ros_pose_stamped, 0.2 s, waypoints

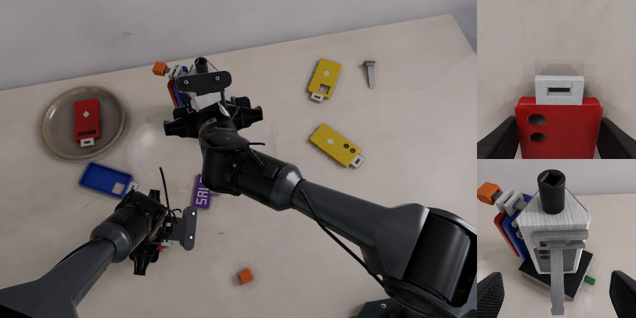R 454 -8 208, 77 -1 -64, -3 -100 -2, 79. L 282 170 16, 5 17 -98, -95 31 1, 59. Camera 116 11 764, 37 -8 -92, -21 -98 0
right_pose: {position: {x: 0.4541, y: -0.0084, z: 0.2076}, orientation: {x: -0.906, y: 0.018, z: -0.423, w: 0.001}}
right_gripper: {position: 0.0790}
left_pose: {position: {x: 0.2818, y: 0.1704, z: 0.0164}, orientation: {x: -0.587, y: 0.805, z: 0.054, w: 0.070}}
left_gripper: {position: 0.0593}

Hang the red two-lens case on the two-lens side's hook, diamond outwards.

right_pose: {position: {x: 0.4572, y: -0.0366, z: 0.2210}, orientation: {x: -0.912, y: 0.070, z: -0.402, w: 0.031}}
right_gripper: {position: 0.0803}
left_pose: {position: {x: 0.2820, y: 0.1675, z: 0.0525}, orientation: {x: -0.587, y: 0.805, z: 0.046, w: 0.070}}
left_gripper: {position: 0.0180}
